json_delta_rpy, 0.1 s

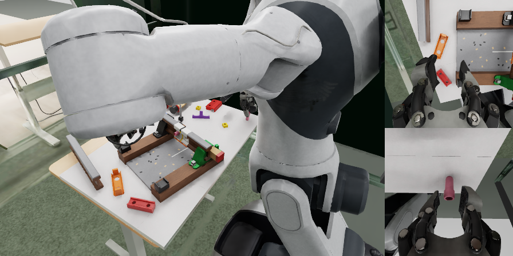R 209 -331 39, -26 0 -97, 2 -100 0, 37. L 392 286 216, 48 -13 -87, -25 -97 0, 37. Camera -114 660 698, 44 -67 -60, -83 -55 0

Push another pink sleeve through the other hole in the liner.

{"right": {"grip": 0.26}, "left": {"grip": 0.31}}
